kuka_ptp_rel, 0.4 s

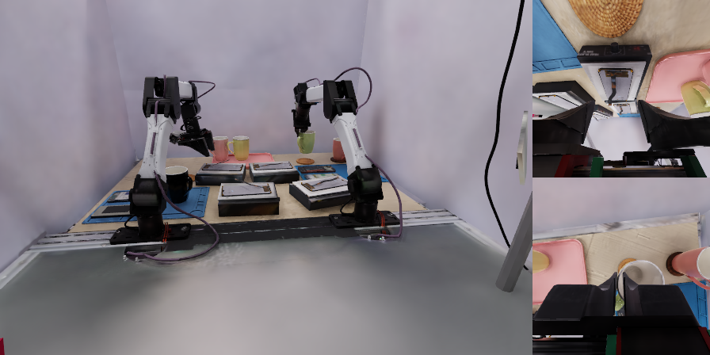R joints 7 132 124 -32 10 9, 608 -247 147, 75 -8 -65, -11 -99 0, 10. L joints -8 129 124 -86 11 -88, 419 180 122, -5 -19 -98, 99 -17 -2, 86. Camera -662 72 419, 93 -11 -36, -12 -99 0

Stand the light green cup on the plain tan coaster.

R: PTP_REL {A1 -0.05, A2 -0.08, A3 -4.92, A4 4.93, A5 -0.05, A6 0.02}
R: GRIP(0.0)
L: PTP_REL {A1 5.44, A2 1.78, A3 -9.46, A4 7.21, A5 13.85, A6 6.63}
